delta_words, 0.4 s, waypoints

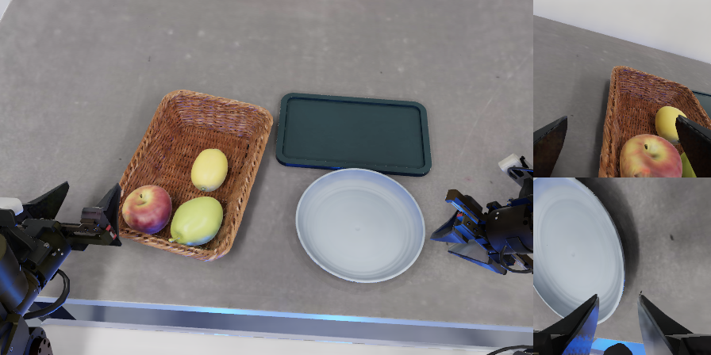R 254 646 309, -49 84 25, 75 55 -37, 30. L -242 590 358, 30 21 93, 92 -32 -23, 85. Camera 720, 0 84 54, 100 0 0

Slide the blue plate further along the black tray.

R left 24 down 49 away 14 cw 1 close 1
